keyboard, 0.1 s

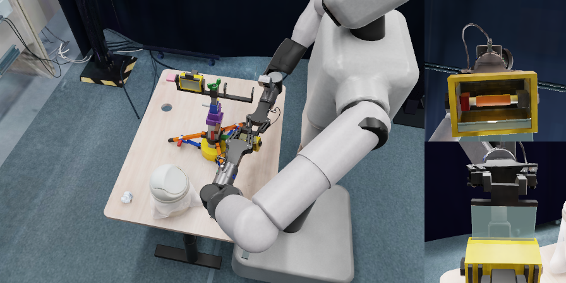R 145 924 725, -39 6 -92, -90 17 39, 22. L 106 849 670, 38 -6 92, -91 15 38, 25. Camera 1121, 0 80 60, 100 0 0

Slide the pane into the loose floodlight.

R> x12 L> f2 x11
